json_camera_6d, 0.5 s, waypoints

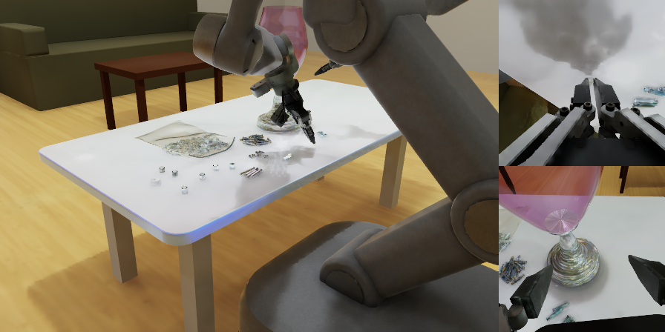R 230 -304 1365, -71 35 61, 50 -36 79, 88. L 187 -75 1253, 45 76 47, -29 -37 88, 8. Camera 452, 0 -92 -40
{"right": {"position": [0.230, -0.304, 1.365], "rotation": [-0.501, -0.862, -0.081, 0.499, -0.364, 0.787], "gripper": 0.088}, "left": {"position": [0.187, -0.075, 1.253], "rotation": [-0.845, 0.531, -0.056, -0.290, -0.369, 0.883], "gripper": 0.008}}

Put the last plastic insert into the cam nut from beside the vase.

{"right": {"position": [0.230, -0.304, 1.365], "rotation": [-0.501, -0.862, -0.081, 0.499, -0.364, 0.787], "gripper": 0.088}, "left": {"position": [0.114, -0.069, 1.194], "rotation": [-0.975, -0.127, 0.183, 0.219, -0.394, 0.892], "gripper": 0.000}}
